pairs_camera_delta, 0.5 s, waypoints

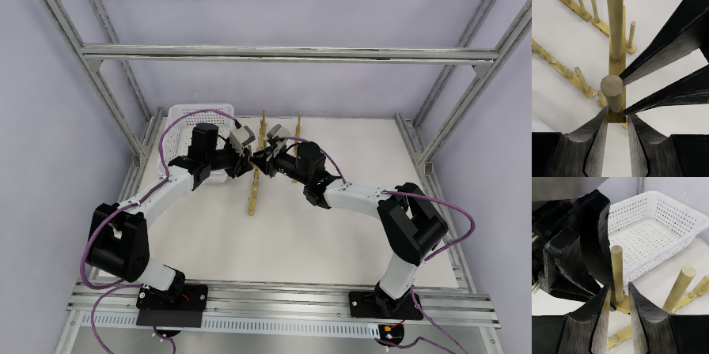R -35 -61 880, -84 -43 34, 54 -68 49, 16. L -52 -40 915, 75 -14 65, 55 68 -48, 18. Camera 928, -1 -56 -83

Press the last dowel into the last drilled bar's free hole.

R: position x=+9 y=+0 z=-10 rotation rx=+0.8 ry=-0.5 rz=+0.6 grip=-1 | L: grip=-18
